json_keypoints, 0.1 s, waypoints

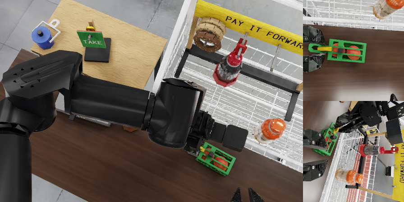R 302 -115 140, 81 30 -50, 35 -94 0, 24. L 377 24 59, 0 -26 -97, -100 0 0, 18. Camera 190 89 985, 27 12 -96, 40 -92 0
{"right": {"points": [204.0, -151.3, 199.9, 294.0, -94.5, 140.2, 309.3, -136.3, 140.2]}, "left": {"points": [377.2, 54.5, 174.6, 358.1, 23.9, 58.6, 396.1, 23.8, 58.5]}}

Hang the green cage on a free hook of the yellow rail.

{"right": {"points": [204.3, -151.4, 200.2, 293.9, -93.9, 140.4, 309.7, -136.9, 140.3]}, "left": {"points": [376.7, 62.7, 217.9, 357.0, 31.5, 102.1, 396.3, 31.1, 102.1]}}
